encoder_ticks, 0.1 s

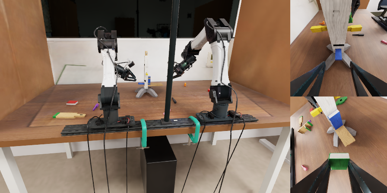R joints 3 107 77 -46 -43 -48, 383 -116 131, 14 70 -70, 85 -45 -28, 39. L joints 2 131 103 -66 58 95, 435 126 118, 1 -85 -52, -100 0 -1, 59. Camera -597 174 378, 93 -11 -36, -12 -99 0
2083,3270,2927,1524,1555,1504,39,2072,3544,3224,1300,2712,3132,59

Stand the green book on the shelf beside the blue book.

2087,3314,2978,1563,1419,1420,28,2072,3544,3224,1300,2712,3132,59
